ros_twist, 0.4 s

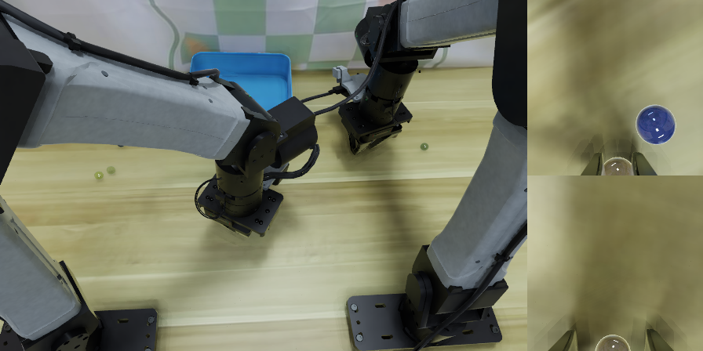R 302 -209 14, -1 0 -100, 32 -95 0, 30. L 151 13 17, -1 1 -100, -50 -86 -1, 13. Camera -87 6 548, 53 -5 -85, -6 -100 2

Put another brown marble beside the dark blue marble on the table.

right_twist: {linear: {x: 0.000, y: 0.000, z: 0.000}, angular: {x: 0.00, y: 0.00, z: 0.00}}
right_gripper: {position: 0.019}
left_twist: {linear: {x: 0.001, y: -0.001, z: 0.000}, angular: {x: -0.01, y: 0.00, z: 0.00}}
left_gripper: {position: 0.028}
